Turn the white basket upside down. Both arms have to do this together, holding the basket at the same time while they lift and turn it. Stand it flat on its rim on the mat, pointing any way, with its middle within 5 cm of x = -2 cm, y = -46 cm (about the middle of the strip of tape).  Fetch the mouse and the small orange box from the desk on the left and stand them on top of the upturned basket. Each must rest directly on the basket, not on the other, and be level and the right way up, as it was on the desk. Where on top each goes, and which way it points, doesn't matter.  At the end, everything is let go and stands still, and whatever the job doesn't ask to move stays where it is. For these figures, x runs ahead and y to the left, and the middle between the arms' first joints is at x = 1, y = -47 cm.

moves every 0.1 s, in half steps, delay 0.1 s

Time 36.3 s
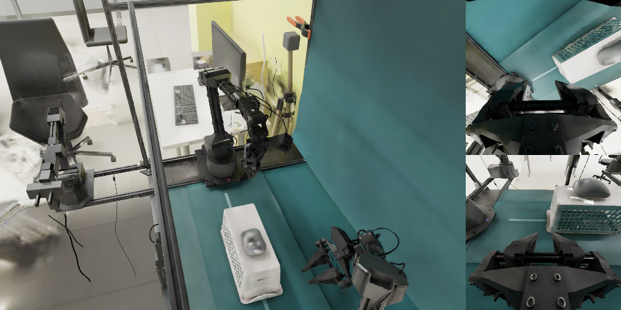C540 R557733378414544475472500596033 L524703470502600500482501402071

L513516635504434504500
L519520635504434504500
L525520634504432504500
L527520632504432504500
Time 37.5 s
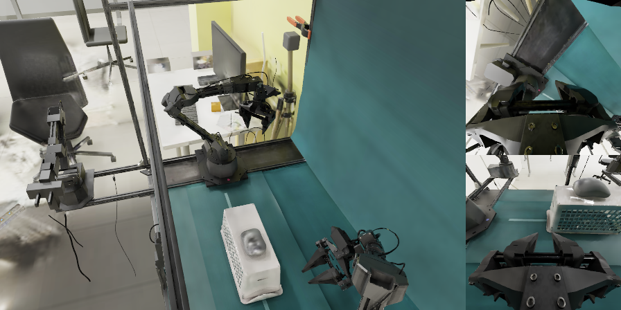C540 R557733378414544475472500596033 L526707539500600503586501450071

L442526613496432506500
L446530615494432504500
L450530616494434504500
L454528620496434502500
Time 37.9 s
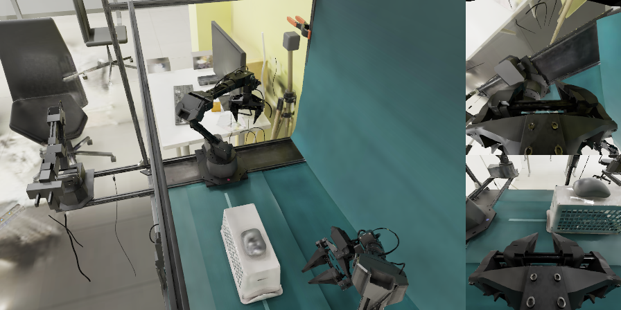C540 R557733378414544475472500596033 L516711559498600501599502489071

L458530620498436502500
L460532622500434500500
L460530620500434500500
L458530622500434500500
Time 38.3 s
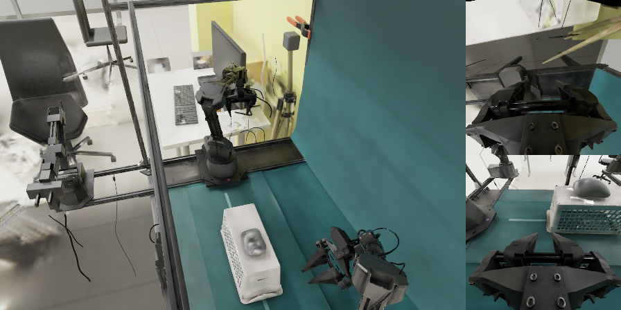C540 R557733378414544475472500596033 L509715581498600501596502529071

L456532622500434500500
L455532624502434500500
L456530622502434498500
L454530622502436498500
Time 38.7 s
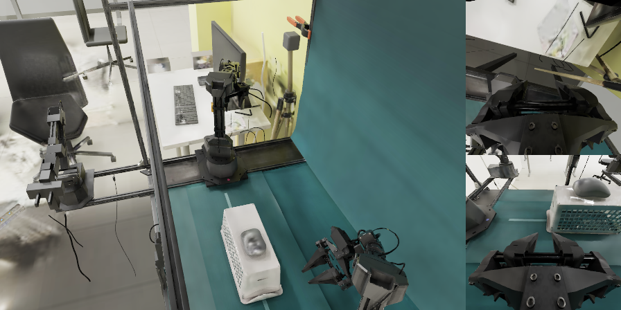C540 R557733378414544475472500596033 L502720602498600502576500565071

L454530622500434498500
L454528620500434498500
L454528620502434498500
L454528618502436498500
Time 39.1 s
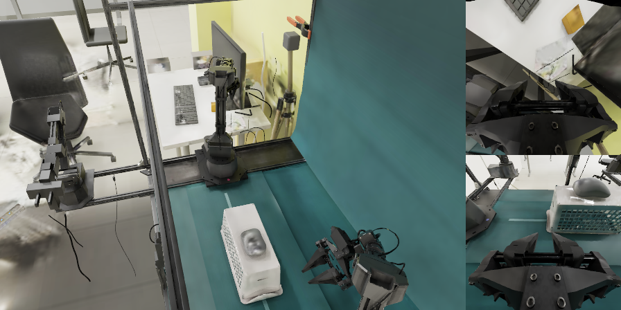C540 R557733378414544475472500596033 L495724624498600503544498590071

L452526618502436496500
L450526622502438496500
L449526624502440496500
L452522612502456498500
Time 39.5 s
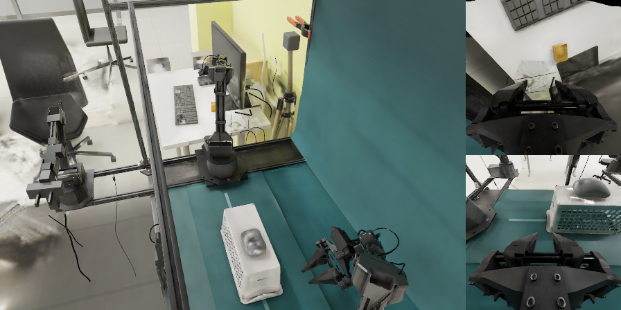C540 R557733378414544475472500596033 L488730646499600504507496600071

L457516600502470498500
L466508572502484500500
L473504549500492500500
L481498523
